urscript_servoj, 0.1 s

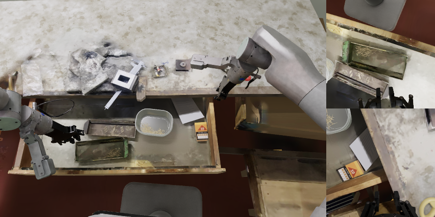R joints 101 38 -110 -76 39 45 61, 505 -202 161, 6 14 -99, 96 -28 2, 29. L joints -122 85 128 -113 -2 -41 -73, 311 303 147, -1 -26 -97, -37 90 -24, 16. Camera 134 -12 843, 40 2 -92, 5 -100 0
servoj([1.7598, 0.6590, -1.9282, -1.3299, 0.6807, 0.7934, 1.0642]) # right
rq_move(150) # right
servoj([-2.1291, 1.4883, 2.2346, -1.9731, -0.0265, -0.7119, -1.2709]) # left
rq_move(195) # left

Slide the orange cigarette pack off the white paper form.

servoj([1.7959, 0.6703, -1.9588, -1.5299, 0.6435, 0.8531, 1.0492]) # right
rq_move(151) # right
rq_move(191) # left
